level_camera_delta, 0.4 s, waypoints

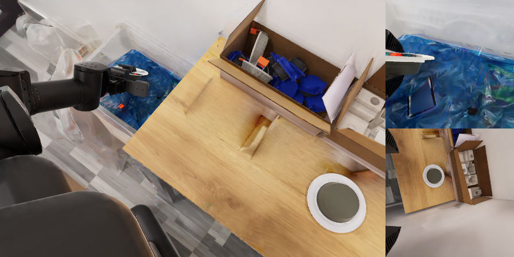R 205 227 -134, 43 81 39, 67 0 -74, 94. L -237 992 600, 18 77 62, -21 64 -74, 30. Camera 674, 0 93 36, 100 0 0

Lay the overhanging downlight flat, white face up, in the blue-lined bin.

L501500502501501500470
